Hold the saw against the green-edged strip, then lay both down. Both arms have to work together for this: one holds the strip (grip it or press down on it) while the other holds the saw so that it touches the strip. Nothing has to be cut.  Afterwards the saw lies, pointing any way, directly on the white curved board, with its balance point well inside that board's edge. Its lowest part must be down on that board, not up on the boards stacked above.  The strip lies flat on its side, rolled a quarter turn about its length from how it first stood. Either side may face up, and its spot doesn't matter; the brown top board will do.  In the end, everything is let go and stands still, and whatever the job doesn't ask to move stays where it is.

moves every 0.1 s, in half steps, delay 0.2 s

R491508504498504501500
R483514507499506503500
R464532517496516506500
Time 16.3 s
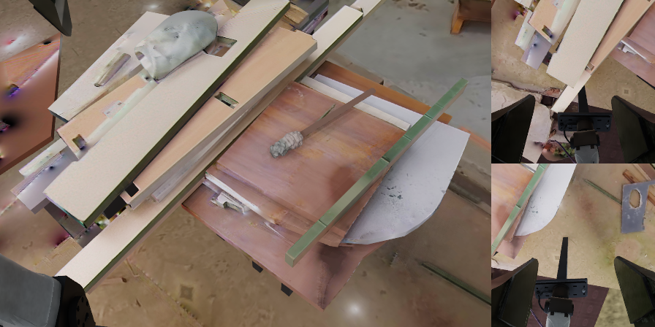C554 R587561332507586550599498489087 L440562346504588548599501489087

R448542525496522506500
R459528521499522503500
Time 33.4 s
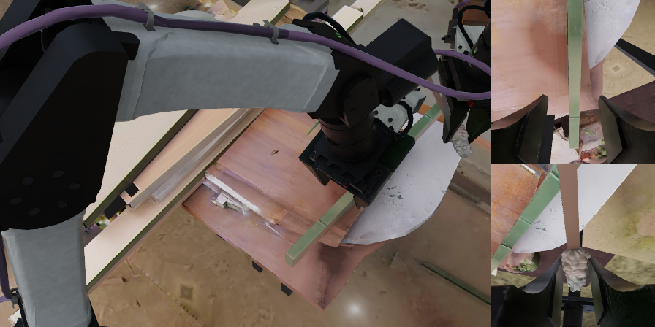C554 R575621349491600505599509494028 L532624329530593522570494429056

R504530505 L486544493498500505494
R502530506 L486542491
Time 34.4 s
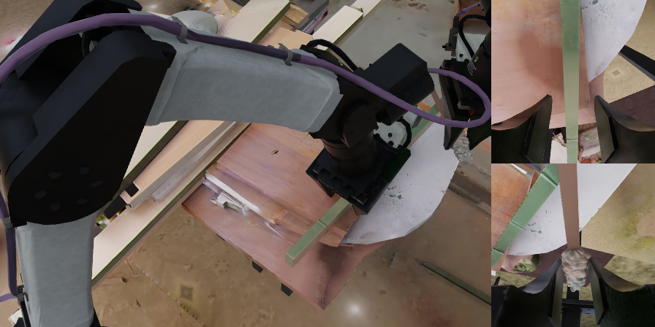C554 R576624349491600505599509494028 L534631329531592522570493429048

R501524502 L479520491496500506500
R500522500 L479520491496500506500
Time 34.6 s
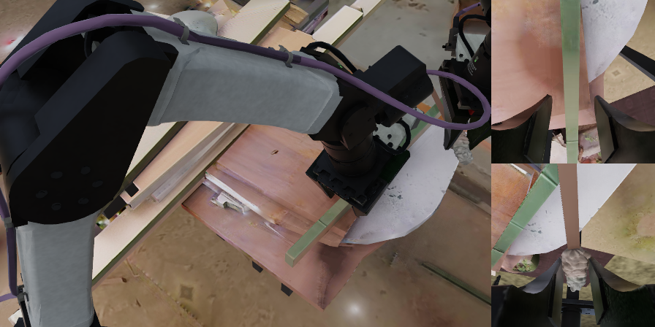C554 R576624349491600505599509494028 L534631329531592522570493429048

R498516501 L479520491497500508500
R499512503 L480518493497500508500
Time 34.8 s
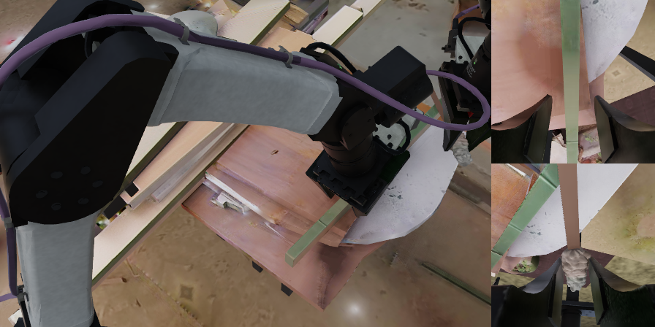C554 R576625349492600505599509494028 L534632329532592522570493429048

R501508502 L480518493497498508500
R500508500 L480518493499500507500
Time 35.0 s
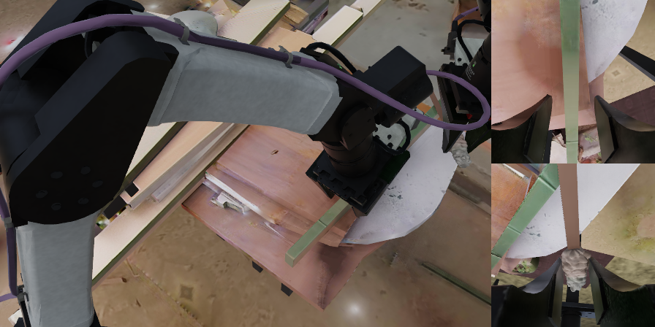C554 R576626349492600505599509494028 L534632329532592522570493429048

R500508500 L480516493498500505500
R499508498 L480516493498500505500
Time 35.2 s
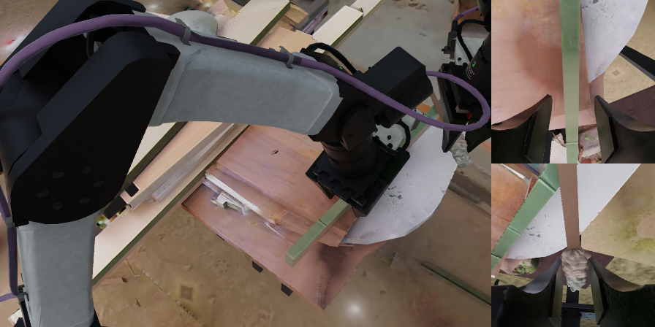C554 R576626349492599506599509494028 L534632329531592522570493429048

R499508498 L480516493498500505500
R499508498 L480516493498500505500
R499508498 L479516491499500507500
R499508498 L482514492498500505500
R499508498 L488506496
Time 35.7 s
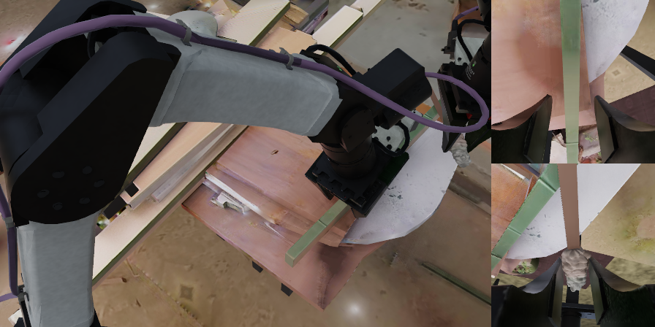C554 R576626349492599506599509494028 L533633329531593521570493429048

R499508498 L491504499
R499504498 L491502499
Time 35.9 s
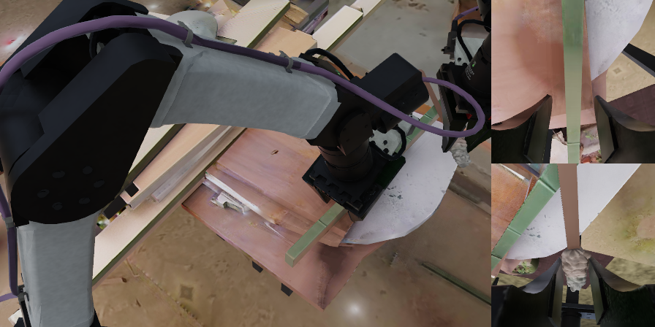C554 R576626349492599506599509494028 L532634328530593521570494429048

L493502499
L493502499
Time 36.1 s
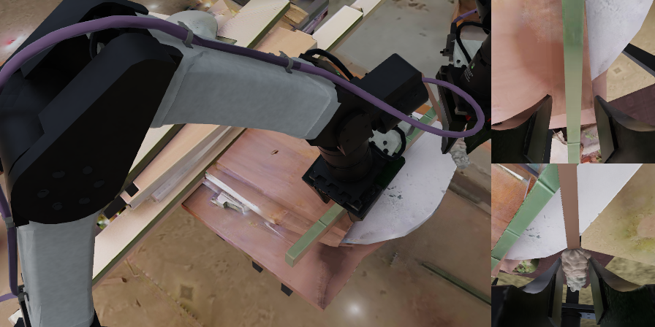C554 R576626349491600505599509494028 L532634328530593521570494429048

L491502499
L491502499
L491502499
L493502499
L491502499
L493502499
L494500500
